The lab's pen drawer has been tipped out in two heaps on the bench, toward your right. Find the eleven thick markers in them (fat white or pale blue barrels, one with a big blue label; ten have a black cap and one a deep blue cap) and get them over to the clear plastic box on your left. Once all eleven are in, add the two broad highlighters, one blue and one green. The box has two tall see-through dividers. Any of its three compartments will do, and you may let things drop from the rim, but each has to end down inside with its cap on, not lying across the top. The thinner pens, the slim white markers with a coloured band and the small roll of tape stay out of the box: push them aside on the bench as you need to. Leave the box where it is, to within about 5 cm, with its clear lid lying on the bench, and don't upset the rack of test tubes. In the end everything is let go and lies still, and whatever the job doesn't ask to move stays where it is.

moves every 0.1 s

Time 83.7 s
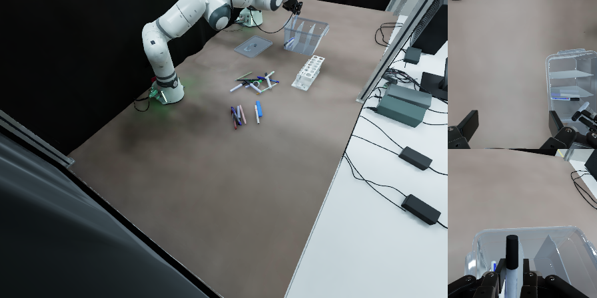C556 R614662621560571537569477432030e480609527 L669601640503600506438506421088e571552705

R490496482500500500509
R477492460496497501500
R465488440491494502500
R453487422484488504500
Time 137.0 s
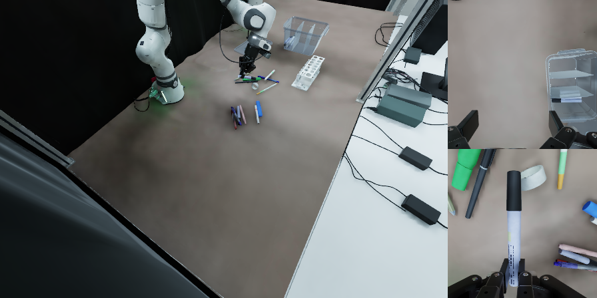C556 R515691500460587471550494414015e448561495 L669601640503600506438506421088e571552705

R492503508507500503490
R495502506506500502490
R498501503504500501490
R500500502
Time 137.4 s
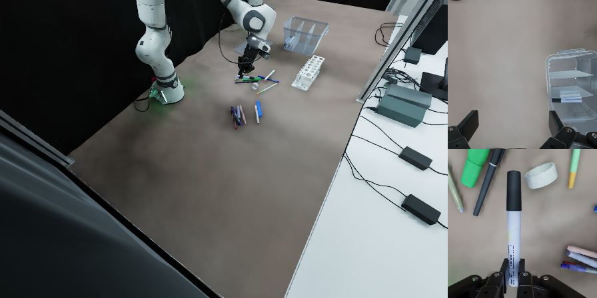C556 R514692501458587476550500414015e448561495 L669601640503600506438506421088e571552705

R501500502
R501500503
R501500502
hold
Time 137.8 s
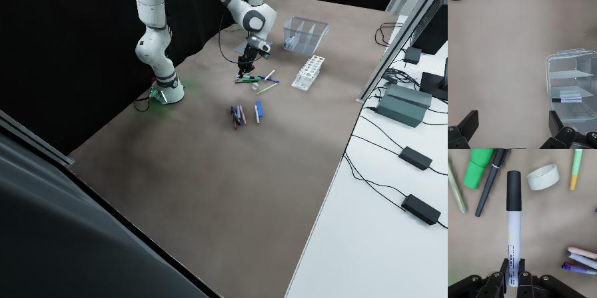C556 R514691502458588476551501414015e448560495 L669601640503600506438506421088e571552705

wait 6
R504491504500500499490
R507483508501499498490
R518468521503498496490
R528455533505497494490
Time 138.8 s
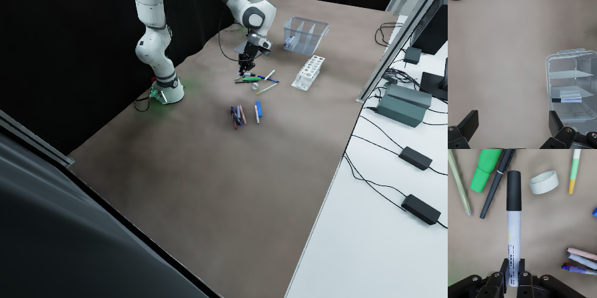C556 R516688505461589478551500414015e445559496 L669601640503600506438506421088e571552705

R539446545507496492490
R545442553509494490490
R551449560511493489490
R554458564512492488490
